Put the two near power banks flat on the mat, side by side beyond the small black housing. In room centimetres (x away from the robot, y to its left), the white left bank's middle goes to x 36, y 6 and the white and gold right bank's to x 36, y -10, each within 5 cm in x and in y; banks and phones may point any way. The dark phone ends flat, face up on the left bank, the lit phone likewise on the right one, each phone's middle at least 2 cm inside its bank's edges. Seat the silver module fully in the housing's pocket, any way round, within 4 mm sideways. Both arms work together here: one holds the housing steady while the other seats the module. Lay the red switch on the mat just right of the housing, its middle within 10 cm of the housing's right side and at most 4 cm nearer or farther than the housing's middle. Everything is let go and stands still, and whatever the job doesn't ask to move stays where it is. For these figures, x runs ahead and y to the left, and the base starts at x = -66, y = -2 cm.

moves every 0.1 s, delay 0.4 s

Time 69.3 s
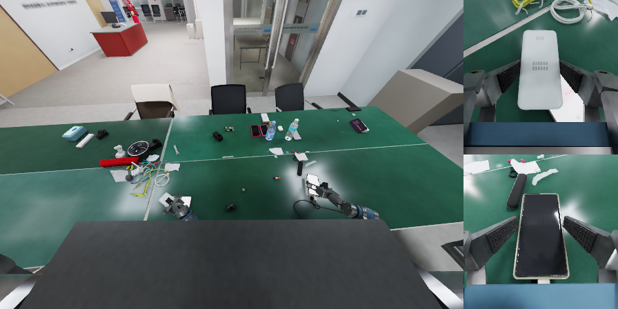C552 R644715353518571568597500474083e617635215 L397718320447577534553500585068e405641225 E500552

L551496531501517500490
L554499533500518500490
L553499532500518500490
L554499532501518500490e504500527
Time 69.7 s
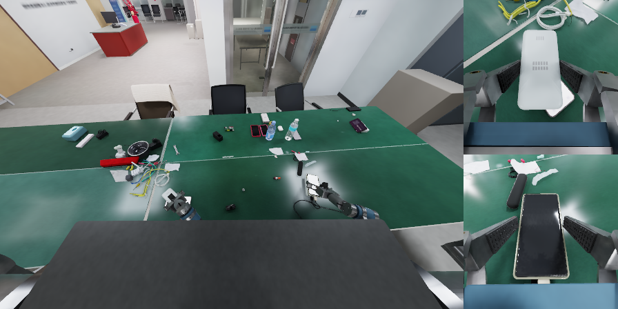C552 R644715353518571568597500474083e617635215 L409710327452577542565500576068e407642228 E500552

L553500531501517500490e505499527
L552499532500518500490
L552499532500518499490
L553499532501517499490
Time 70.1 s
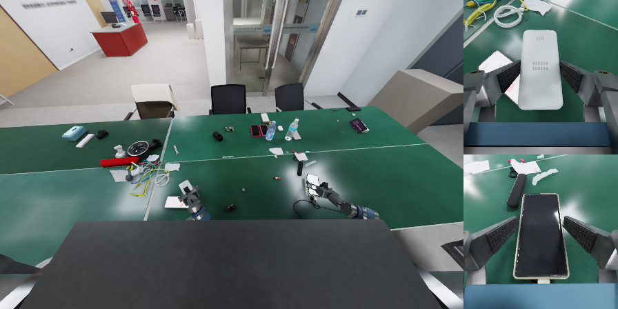C552 R644715353518571568597500474083e617635215 L432710340465577553583500555068e410642237 E500552

L555499532501518500490
L553498531500518500490
L552499531500517500490
L545505527500515500490e516492523
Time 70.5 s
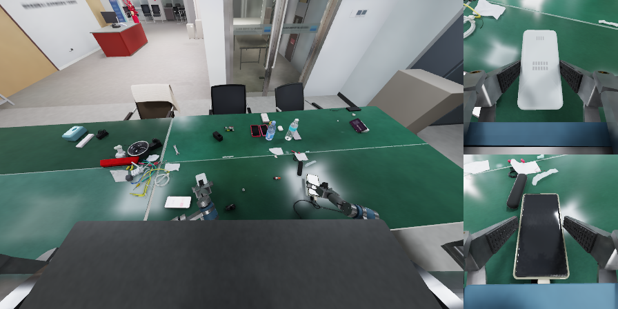C552 R644715353518571568597500474083e617635215 L455710354481577561595500531068e413641249 E500552

L538512523500512500490e514492519
L521519513501506499490
L505524504
L500518501
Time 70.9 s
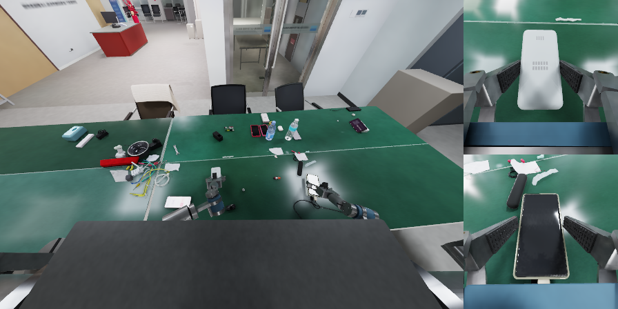C552 R644715353518571568597500474083e617635215 L477711366497577564600500505068e418638259 E500552

L500512500
L501507501
L500507501
L500503501
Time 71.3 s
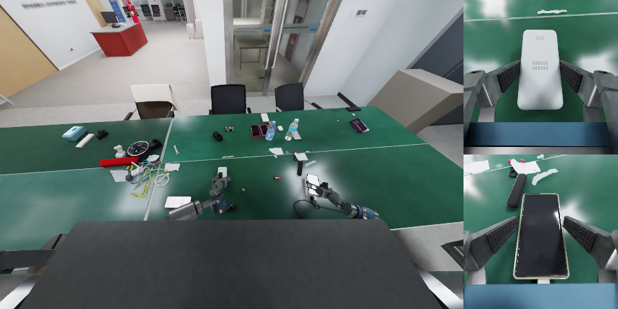C552 R644715353518571568597500474083e617635215 L481720369500577564600500500068e421636264 E500552

hold
hold
hold
R499490500 L501501500500500500525
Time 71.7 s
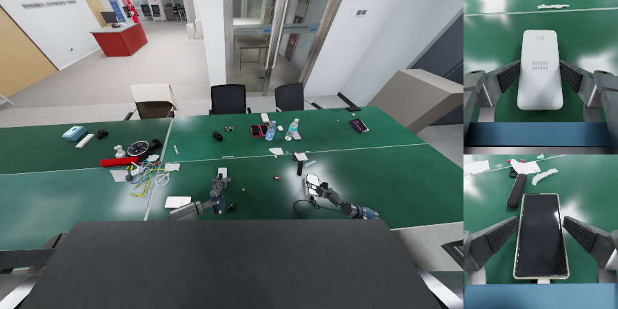C552 R644715353518571568597500474083e617635215 L482722370501576565600499500068e421636264 E500552

R498481500 L501500500500500500525
R479483501500497500490 L500490500500500500523
R460488501500495500490 L500480500500500500506
R447494501500494500490 L495466497500503500500
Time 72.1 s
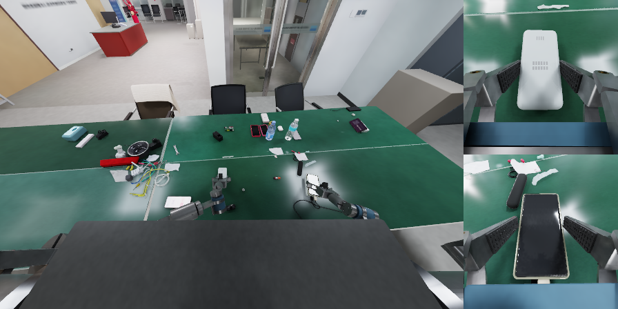C552 R644714352518572568597500474083e616635215 L482722370501576565600499500069e421636264 E500552

R444500501500493500490 L490455494500506500500
R441500502500493500490 L473474482500516500500
R441500502500493500490 L459494473501525499500
R442501502500493500490 L451506469501527500500e406496470
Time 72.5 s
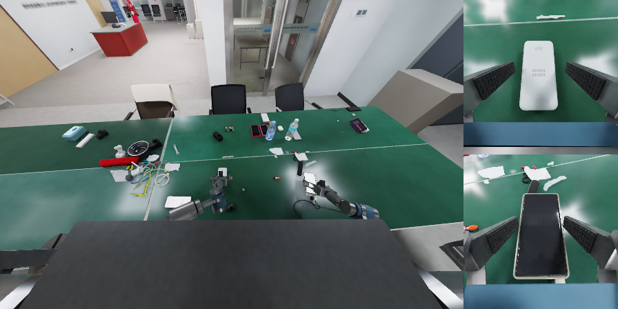C552 R630708353514571569598500480083e612635213 L482711371503576565600499497091e415636262 E500552

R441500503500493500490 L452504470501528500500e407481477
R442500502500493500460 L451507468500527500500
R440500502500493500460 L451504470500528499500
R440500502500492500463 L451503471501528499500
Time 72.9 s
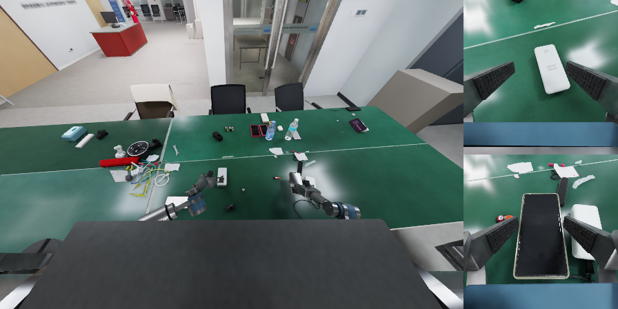C552 R605708353507571570599500490075e602637212 L468705361524574562593500464091e386635257 E500552

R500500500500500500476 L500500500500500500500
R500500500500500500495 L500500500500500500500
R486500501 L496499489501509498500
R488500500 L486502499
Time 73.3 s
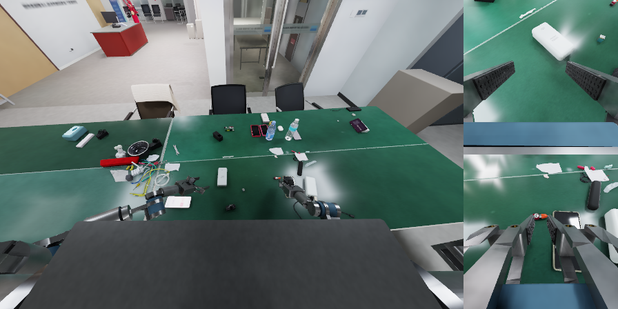C552 R580707355499571571600500501005e593638213 L449706347549573548570500428091e354622255 E500552

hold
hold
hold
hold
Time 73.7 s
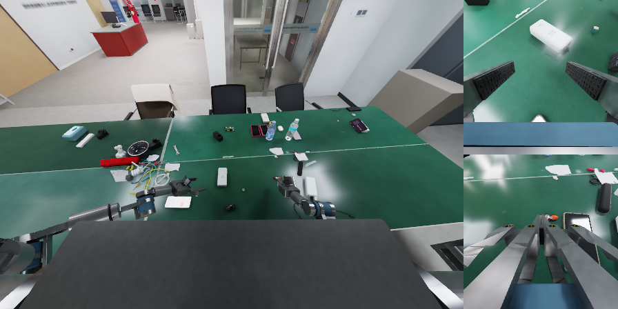C552 R579707355499570571600501501000e591638213 L449706348549573548569500428091e347616256 E500552

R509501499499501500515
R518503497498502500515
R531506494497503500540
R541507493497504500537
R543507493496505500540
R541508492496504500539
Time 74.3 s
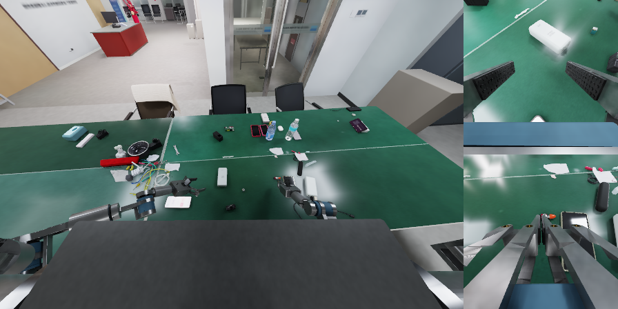C552 R583708354500572570600500500012e593638213 L449706348550573548569500428091e347616256 E500552

R531506495497503500540
R521504496498502500526
R509502498499501500511
R503500500
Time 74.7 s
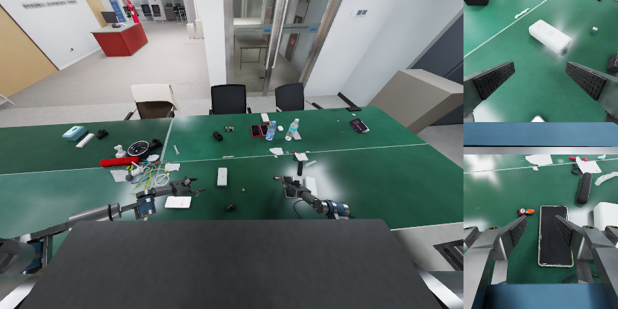C552 R600710352504575566600500494068e600638214 L449706348550573548569500428091e347616256 E500552

hold
hold
hold
R500508501
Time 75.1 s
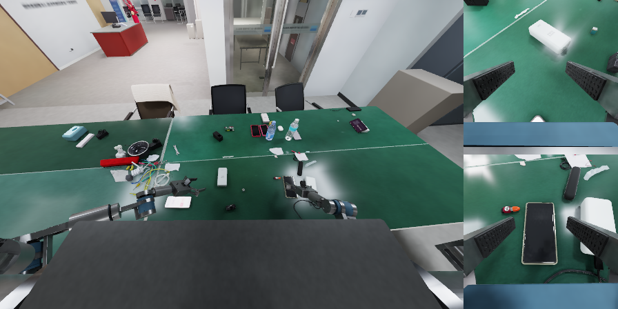C552 R606711351505576564600500492092e603637214 L449706348550573548569500428091e347616256 E500552

R500514503
R499521504
R499527505500501500500
R499522503
R499514501
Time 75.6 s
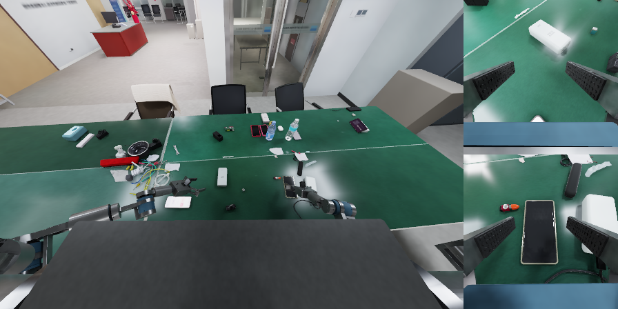C552 R606715351506577564600500492092e603638215 L449706348550573548569500428091e347616256 E500552

R500508500500500500460
R500502501500500500460
R500499501501500500460
R500500500500500500460
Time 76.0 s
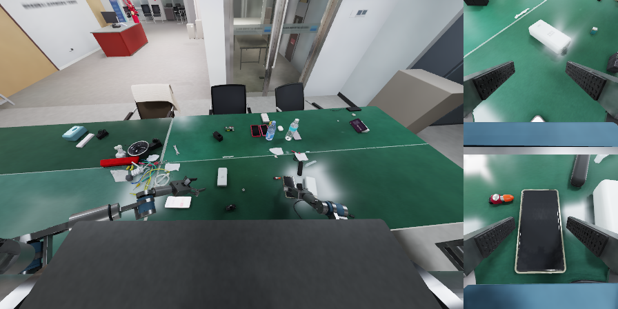C552 R606724352506577564600500491092e602638217 L449706348550573548569500428091e347616256 E500552

R500500500500500500460
hold
hold
hold
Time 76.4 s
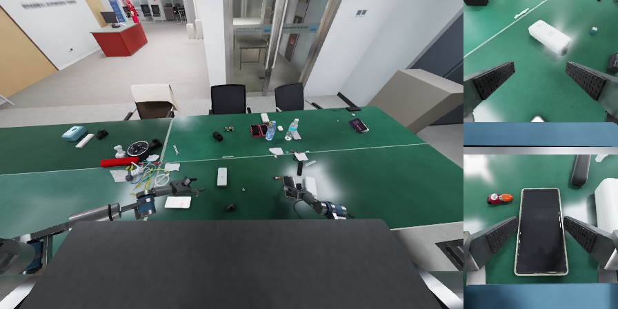C552 R606724353506576564600500491083e602638218 L449706348550573548569500428091e346615257 E500552

hold
R500490500 L493501495500504500500
R499479500 L486501491500507500500
R488468500500499500490 L475501486500512499500
R477459502500498500490 L467501481500518499500
R460473503500495500490 L460500476501520500500
R472492501500497500490 L473500485500513499500e485475509
R466495502500496501490e486511503 L467500481499516497500e489498486
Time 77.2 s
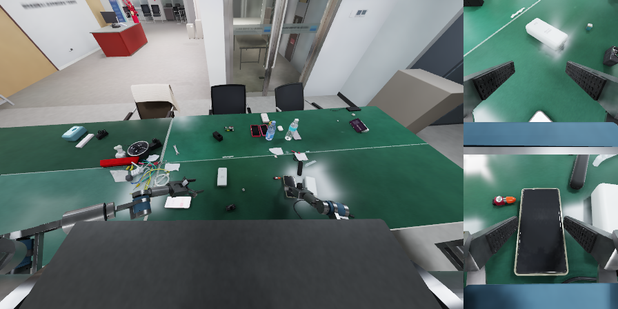C552 R604716352506577564600499492083e601639217 L445706342556572541560499420091e341607260 E500552

R449498504500494500490 L454502471498523497500e493510473
R439499504500493500490 L452496458498532493500e498515471
R440499504500493500490 L459489454498536489500e503519478
R440499505500493501490 L469483455499536484500e508521488
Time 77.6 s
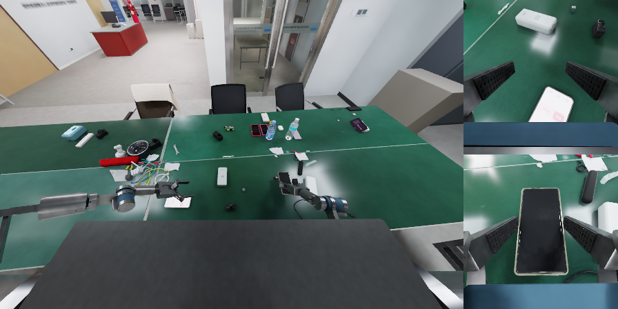C552 R590708352502577564600499497083e594639217 L432708338560574532544503410091e334593266 E500552

R438499505500493501490 L482478466500528483500e510519495
R438499505500493500490 L489481479501519486500e509515500
R438499505500493500490 L496493493499505494500
R438499505501493501490
